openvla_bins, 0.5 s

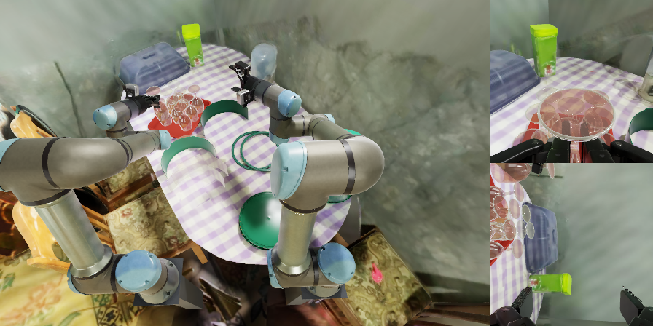R -49 -334 989, -63 -50 59, -10 -71 -70, 85. L -394 -291 1129, 29 -46 84, 95 24 -20, 11. Camera 1039, -2 -55 -83

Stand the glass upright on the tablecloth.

128 128 128 128 128 128 249 176 104 104 121 193 56 0
